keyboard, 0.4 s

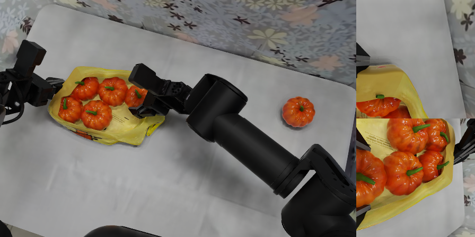R -112 809 279, -66 70 26, 37 0 93, 76. L -335 796 312, 31 84 44, 82 0 -57, 2. Camera 850, 0 97 26, 100 0 0

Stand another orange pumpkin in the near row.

R> d5 r30 s4 x26 L> x2
